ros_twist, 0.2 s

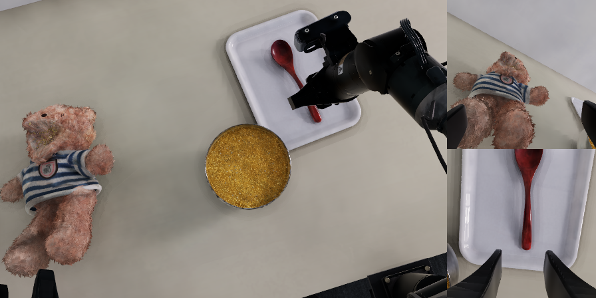R 359 -244 128, 22 4 -97, 17 -99 0, 36. L 177 260 192, 96 -17 -25, 0 -83 56, 99. Camera 153 -9 798, 22 -7 -97, -27 -96 1

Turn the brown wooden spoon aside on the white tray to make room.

right_twist: {linear: {x: 0.045, y: -0.001, z: -0.120}, angular: {x: -0.04, y: 0.36, z: 0.03}}
right_gripper: {position: 0.026}
left_twist: {linear: {x: 0.000, y: 0.000, z: 0.000}, angular: {x: 0.00, y: 0.00, z: 0.00}}
left_gripper: {position: 0.099}
